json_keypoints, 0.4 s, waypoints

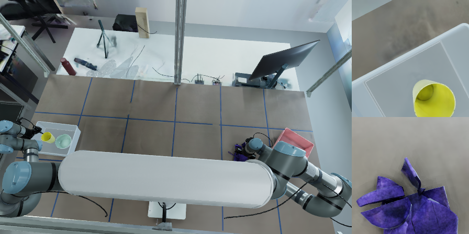R 303 -556 39, 0 0 -100, -40 -92 0, 88. L 346 984 146, 10 -7 -99, 84 -53 12, 87. Camera -146 -22 1637, 43 0 -90, 4 -100 2
{"right": {"points": [302.5, -555.7, 159.2, 324.6, -506.5, 39.3, 281.4, -605.1, 39.2]}, "left": {"points": [334.1, 991.8, 264.7, 391.3, 955.4, 152.1, 301.2, 1012.4, 139.1]}}

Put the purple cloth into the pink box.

{"right": {"points": [303.9, -555.2, 150.7, 325.9, -506.0, 30.7, 282.8, -604.6, 30.6]}, "left": {"points": [334.1, 991.8, 264.7, 391.3, 955.4, 152.1, 301.3, 1012.3, 139.1]}}
